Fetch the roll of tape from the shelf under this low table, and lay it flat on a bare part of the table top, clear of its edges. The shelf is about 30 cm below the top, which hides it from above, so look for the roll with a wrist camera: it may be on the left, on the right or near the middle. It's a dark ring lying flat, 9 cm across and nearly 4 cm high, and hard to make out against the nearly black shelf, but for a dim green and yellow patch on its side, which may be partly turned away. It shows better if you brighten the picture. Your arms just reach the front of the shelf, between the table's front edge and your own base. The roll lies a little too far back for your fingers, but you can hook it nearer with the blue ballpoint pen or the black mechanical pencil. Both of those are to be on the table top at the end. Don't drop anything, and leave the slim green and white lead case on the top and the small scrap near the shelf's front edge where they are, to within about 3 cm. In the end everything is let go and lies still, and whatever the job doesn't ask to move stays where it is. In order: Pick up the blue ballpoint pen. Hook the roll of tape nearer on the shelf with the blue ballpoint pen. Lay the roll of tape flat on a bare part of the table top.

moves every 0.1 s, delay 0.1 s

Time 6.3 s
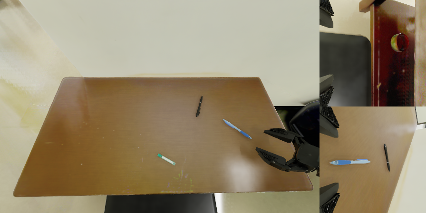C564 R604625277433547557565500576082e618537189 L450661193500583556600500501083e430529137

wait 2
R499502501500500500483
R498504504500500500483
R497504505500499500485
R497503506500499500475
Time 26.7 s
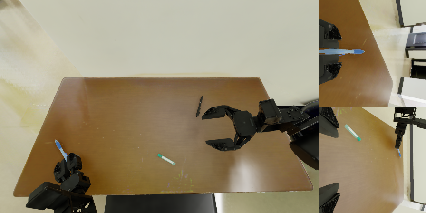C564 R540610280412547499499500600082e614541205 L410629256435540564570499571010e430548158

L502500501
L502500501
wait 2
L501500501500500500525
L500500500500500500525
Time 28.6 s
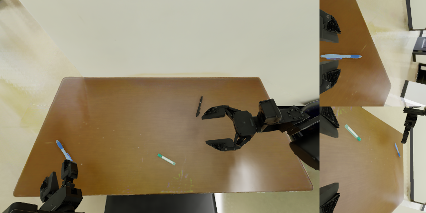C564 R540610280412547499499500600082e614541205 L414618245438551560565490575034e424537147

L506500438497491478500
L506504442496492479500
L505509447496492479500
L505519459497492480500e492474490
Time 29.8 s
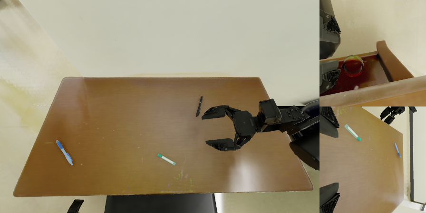C564 R540610280412547499499500600082e614541205 L423657211485591538515464592034e416529143

L501554524500494489500
L500550533500496491500
L500548537500497493500
L500539536501498495500
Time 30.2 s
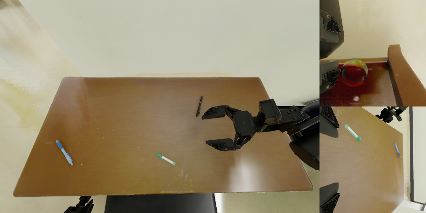C564 R540610280412547499499500600082e614541205 L423679219496593535503465594034e420543156

L501531531500498496500
L501521520
L502513515
L502506506
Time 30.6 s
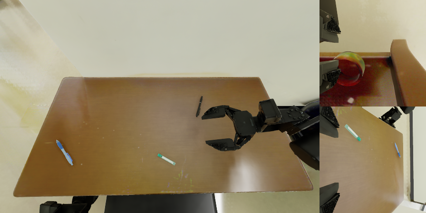C564 R540610280412547499499500600082e614541205 L423690229499594535500465594034e423552170

L503502502
L502501500
L502501500
hold
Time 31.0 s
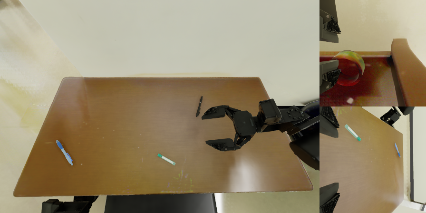C564 R540610280412547499499500600082e614541205 L423691230499594535500465594034e424553172

L502500501
hold
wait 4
L500503502
L500505505
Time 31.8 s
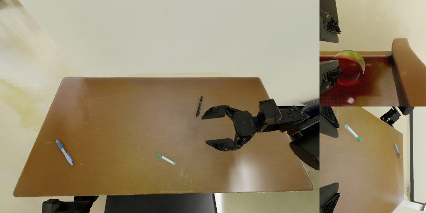C564 R540610280412547499499500600082e614541205 L423691230500594535499465594034e424553172

L500510511501500499500
L500514515
L500516513
L500515512
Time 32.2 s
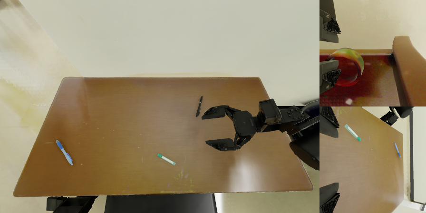C564 R540610280412547499499500600082e614541205 L423696234501593536499464593034e426556179

L500513507
L499511506
L500508504
L500505504
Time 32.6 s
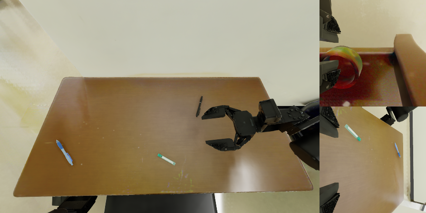C564 R540610280412547499499500600082e614541205 L423701236501593536499464593034e430559189

L500502502500500500466
L500501501500500500466
L499500500500500500474
L499500500500500500491
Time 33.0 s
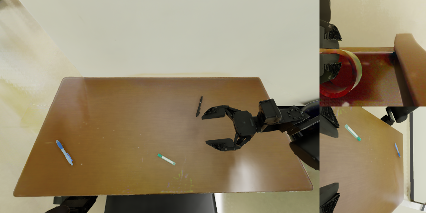C564 R540610280412547499499500600082e614541205 L423702237501593536499464593010e431560192

L499500500500500500491
L499500501500500501491
hold
hold
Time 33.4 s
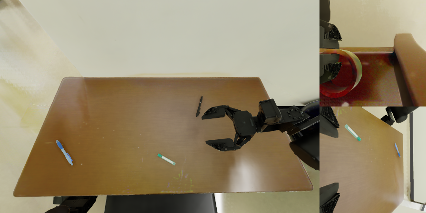C564 R540610280412547499499500600082e614541205 L423702237500593536499464593010e431560192

hold
hold
L500495497
L499490494
L493480486
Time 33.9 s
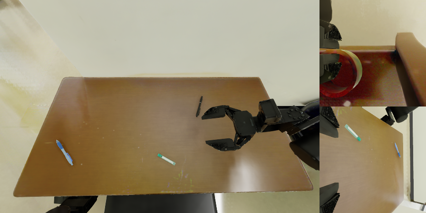C564 R540610280412547499499500600082e614541205 L424700237501593536499464593010e430559188

L489472481
L491465468502500500491
L494463458504501500491
L495462447504501501491
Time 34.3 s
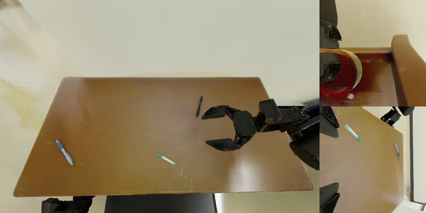C564 R540610280412547499499500600082e614541205 L422689230501592539499461592010e423551170

L497461445504501502491
L498459449504502502491
L499457452504503502491
L499452462505504503491
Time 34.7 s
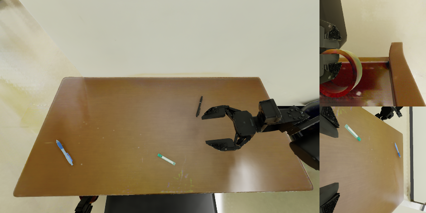C564 R540610280412547499499500600082e614541205 L422673211500589545502455589010e418536149

L501449467504505504491e498452464
L503443477505507505491e499450468
L504440483505508506491
L506438487505509506491
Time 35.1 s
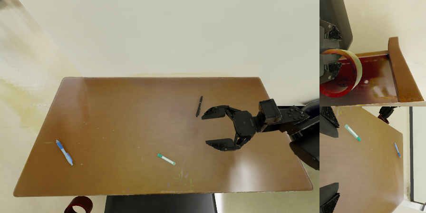C564 R540610280412547499499500600082e614541205 L424651200499585552512449585010e416517136

L506438488505509506491
L506442494504509505491
L507447499502509505491e498452492
L507458514497509504491e493465499
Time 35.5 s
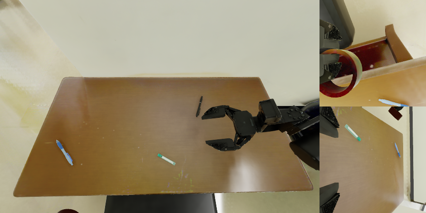C564 R540610280412547499499500600082e614541205 L427628198500582558527444579010e413498131

L507468523493508504491
L508478543490508503491
L509488553487508501491
L509492566486508501491
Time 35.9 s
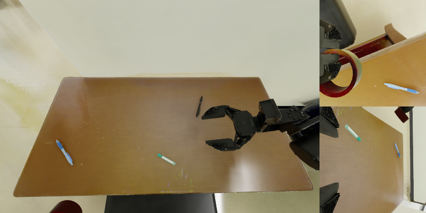C564 R540610280412547499499500600082e614541205 L430618207501589545538458583010e407492135

L509494570486508501491
L510494574486509501491
L509495574486509501491e476567567
L509495575486508501491e484565577
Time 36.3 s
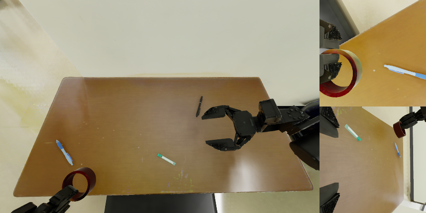C564 R540610280412547499499500600082e614541205 L433617230503598520547481586010e394511153

L509496574486508501491
L506503565489507501491
L505510556492505501491
L503516538497502500491
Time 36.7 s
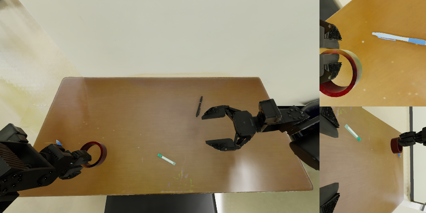C564 R540610280412547499499500600082e614541205 L436618253503600500555499583010e391531180

L503519520e502507525
L500516508e496498516
L497510504
L498504503
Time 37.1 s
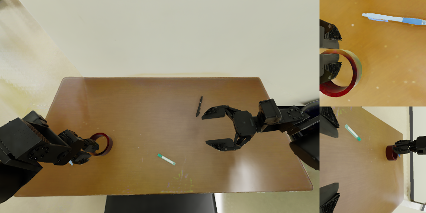C564 R540610280412547499499500600082e614541205 L437625261504600498556500583010e393536191

L498501501
L499500501
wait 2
L499503501
L499506501
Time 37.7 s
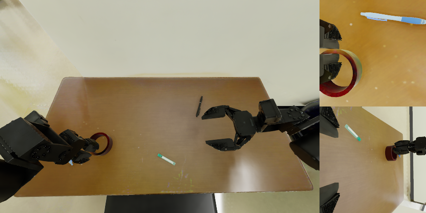C564 R540610280412547499499500600082e614541205 L437626261503600498556500583010e393536191

L500506500
L501506500
L501508500e497497507
L500500500
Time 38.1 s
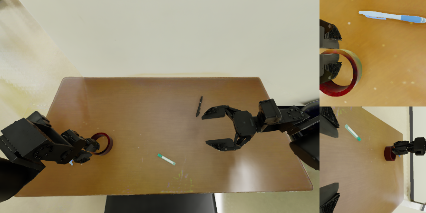C564 R540610280412547499499500600082e614541205 L437627262503600498557500582010e394537192

L500500500
L501503500
hold
L500501500500500500521
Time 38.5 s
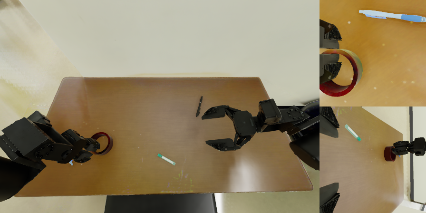C564 R540610280412547499499500600082e614541205 L437627262503600498556500583010e393537192

L500501500500500500521
L500501500500500500518
L500500500500500500508
hold
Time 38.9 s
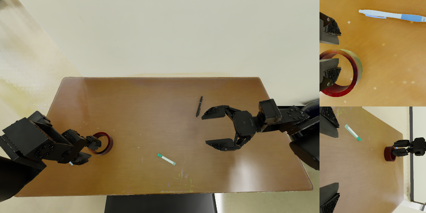C564 R540610280412547499499500600082e614541205 L437627262503600498556500583028e394537192

hold
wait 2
L500493500
L499487500
L497474500500500500507
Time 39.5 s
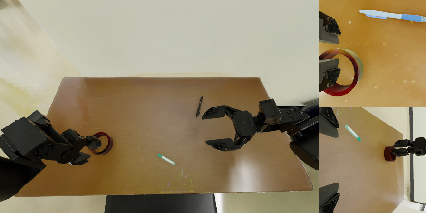C564 R540610280412547499499500600082e614541205 L437626262504600498557500583029e393536192

L495465499500500500507
L490465499501500500531e477469505
L486470497500500501528e475463506
L486477496500500501537
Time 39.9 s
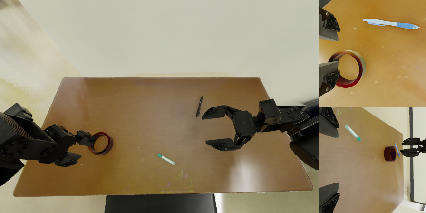C564 R540610280412547499499500600082e614541205 L435613262504600498556499583046e387528192

L490481496500500500524
L492488497500500501520
L495492499500500501512e490480507
L498496498499500500506e493485507
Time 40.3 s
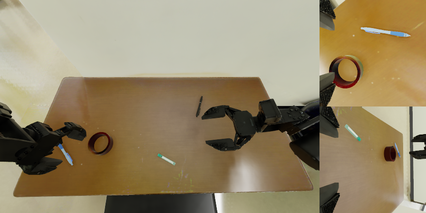C564 R540610280412547499499500600082e614541205 L431607261503600499556499583078e382520193

L498498499
hold
hold
hold
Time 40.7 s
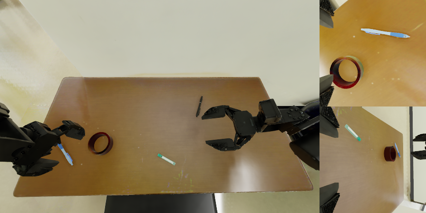C564 R540610280412547499499500600082e614541205 L431606261503600498556500583082e380517195

hold
hold
hold
hold
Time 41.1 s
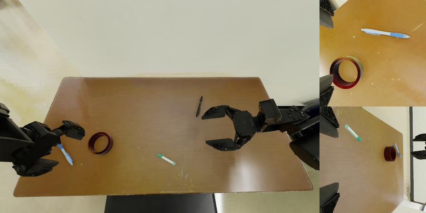C564 R540610280412547499499500600082e614541205 L431606261503600498556500583082e380517195

hold
hold
hold
hold
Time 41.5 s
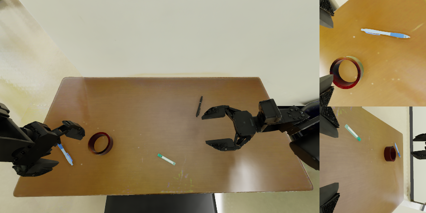C564 R540610280412547499499500600082e614541205 L431606261503600498556500583082e380517195

hold
hold
hold
hold
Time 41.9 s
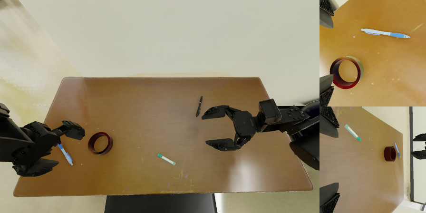C564 R540610280412547499499500600082e614541205 L431606261503600498556500583082e380517195

done
